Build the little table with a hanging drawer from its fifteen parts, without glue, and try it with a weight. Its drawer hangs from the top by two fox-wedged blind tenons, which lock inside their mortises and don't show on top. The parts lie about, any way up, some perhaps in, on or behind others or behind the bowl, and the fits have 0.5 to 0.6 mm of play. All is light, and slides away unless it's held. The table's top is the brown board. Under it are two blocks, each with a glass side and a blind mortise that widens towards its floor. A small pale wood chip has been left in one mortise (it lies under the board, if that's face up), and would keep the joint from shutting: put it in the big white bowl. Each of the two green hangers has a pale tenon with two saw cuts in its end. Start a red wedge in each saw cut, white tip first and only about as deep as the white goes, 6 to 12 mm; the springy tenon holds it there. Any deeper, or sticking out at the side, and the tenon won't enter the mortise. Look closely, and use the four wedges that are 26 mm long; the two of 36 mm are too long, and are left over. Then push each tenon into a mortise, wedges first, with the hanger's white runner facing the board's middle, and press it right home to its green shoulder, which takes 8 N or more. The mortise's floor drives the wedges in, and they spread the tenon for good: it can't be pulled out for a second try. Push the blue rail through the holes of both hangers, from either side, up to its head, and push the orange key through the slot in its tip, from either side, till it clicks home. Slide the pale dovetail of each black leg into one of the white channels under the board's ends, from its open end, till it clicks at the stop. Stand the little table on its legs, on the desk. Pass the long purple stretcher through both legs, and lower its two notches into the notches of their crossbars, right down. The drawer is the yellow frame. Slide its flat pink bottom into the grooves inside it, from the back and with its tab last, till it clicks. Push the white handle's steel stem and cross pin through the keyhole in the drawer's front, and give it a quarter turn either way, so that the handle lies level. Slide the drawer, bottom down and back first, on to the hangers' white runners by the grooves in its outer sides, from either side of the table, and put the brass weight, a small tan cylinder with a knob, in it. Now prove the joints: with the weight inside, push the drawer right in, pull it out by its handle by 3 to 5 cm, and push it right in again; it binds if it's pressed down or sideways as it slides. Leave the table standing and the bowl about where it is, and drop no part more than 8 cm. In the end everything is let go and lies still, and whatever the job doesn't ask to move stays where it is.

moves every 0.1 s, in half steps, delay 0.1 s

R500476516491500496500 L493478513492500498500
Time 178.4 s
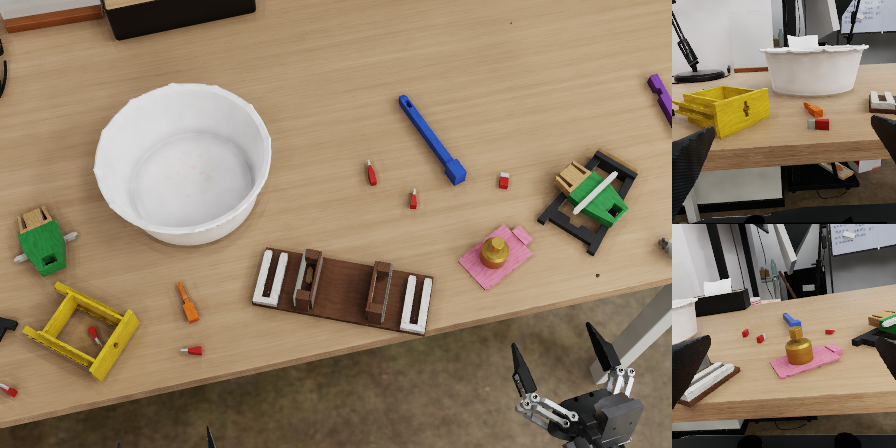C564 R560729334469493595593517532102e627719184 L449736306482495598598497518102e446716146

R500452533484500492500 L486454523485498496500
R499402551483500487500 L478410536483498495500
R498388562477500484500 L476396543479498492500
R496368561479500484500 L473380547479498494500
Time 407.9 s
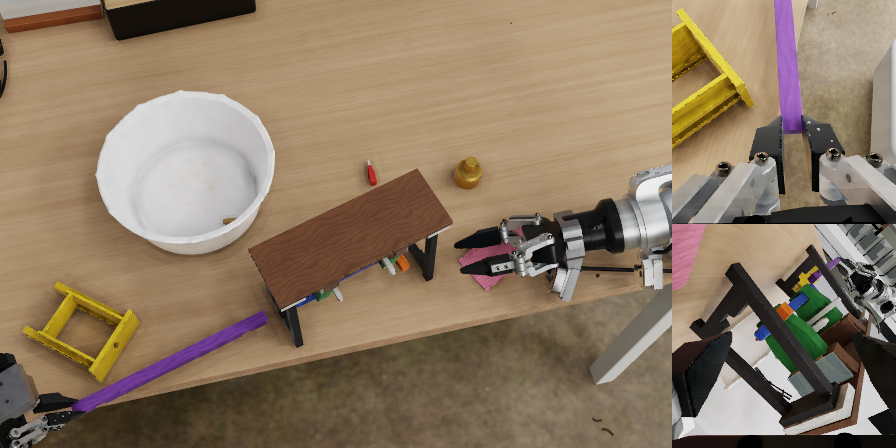C564 R534735356403521486496433426079e630695284 L425743312557575532549501413014e400628222

R498494506e500486508
R501496504
R500492506
R500492506
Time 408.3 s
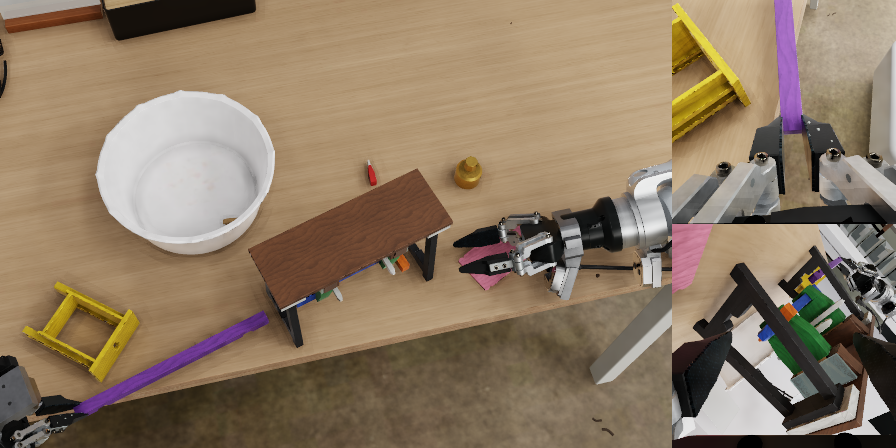C564 R534736356404522486496433426079e630694285 L425743311557575532549500413014e400628222

R499494504
hold
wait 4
L509498504
L518496511
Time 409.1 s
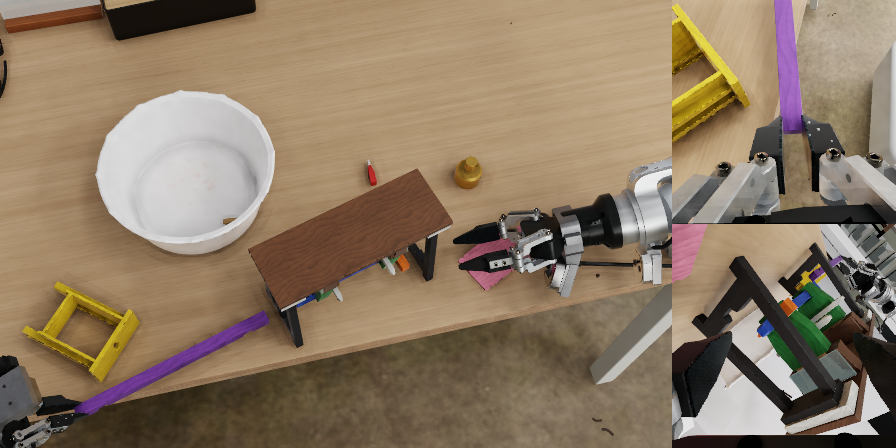C564 R534735357404522486496434425079e630693285 L426743311557575532549500413014e400628222

L525494515
L527496515
L526502513
L526506511
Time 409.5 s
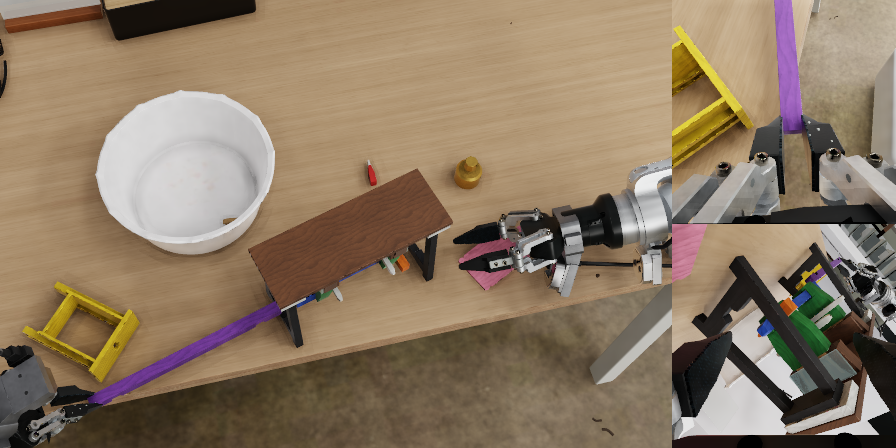C564 R534735357404522486496434425079e630693285 L430743314557575533550500413014e401627224

L525508509
L521506508
L517504507
L509502504
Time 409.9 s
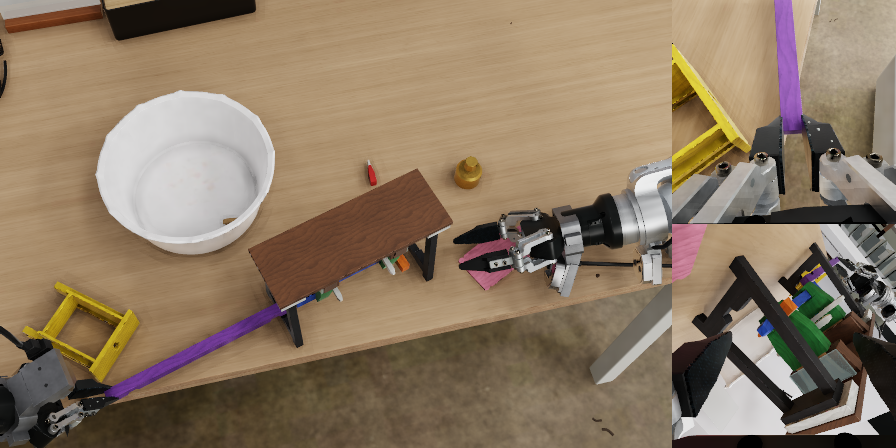C564 R534735357404522486496434425079e630693285 L434744316557575533549500413014e402627226

L509502504
L511502505
L515502506
L515502506
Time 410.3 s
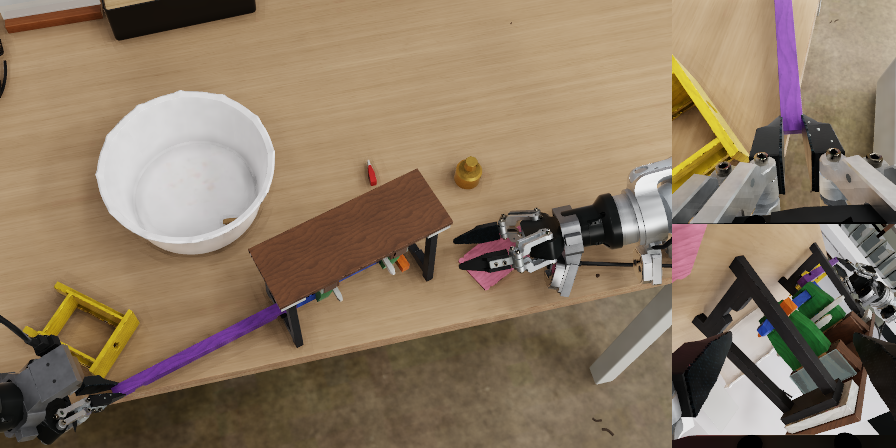C564 R534735357404522486496434425079e630693285 L436744318557575533549500413014e402627227

L510502503
hold
hold
hold
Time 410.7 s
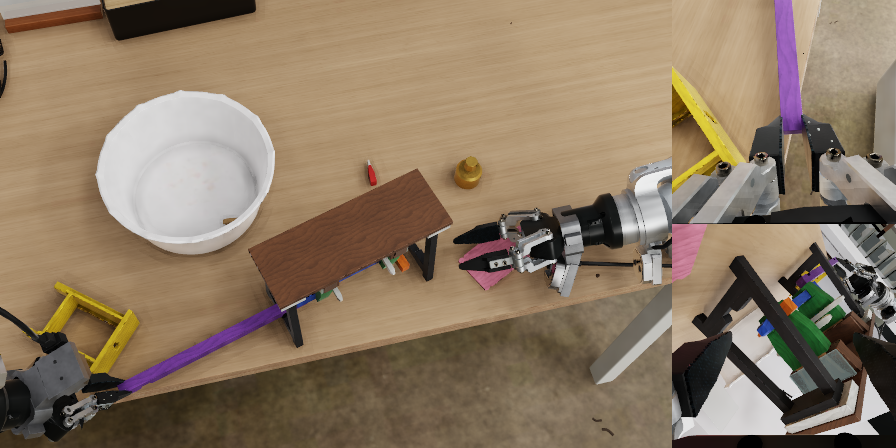C564 R534735357404522486496434425079e630693285 L437744318557575533549500413014e403627228

L514500508
L529498516
L536496520
L537498518
L537500518
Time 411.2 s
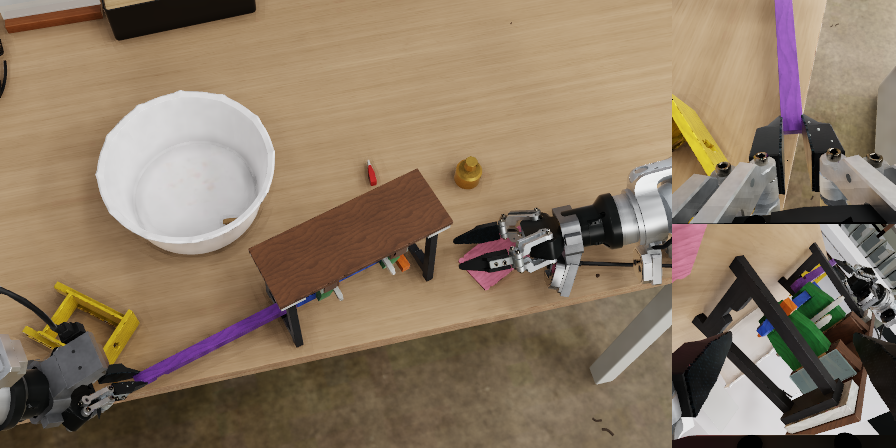C564 R534735357404522486496434425079e630693285 L443744321557575533550500413014e404626231

L537500518
L537500518
L537500518
L537500518
